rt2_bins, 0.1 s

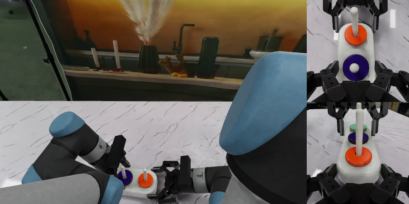R 373 -1 27, 13 90 -42, 99 -14 1, 83. L 383 92 62, -6 -43 -90, -99 14 0, 69. Camera 79 -9 727, 70 0 -71, 0 -100 0

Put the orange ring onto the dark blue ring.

0 128 128 128 128 128 128 124 128 126 140 128 128 128 47
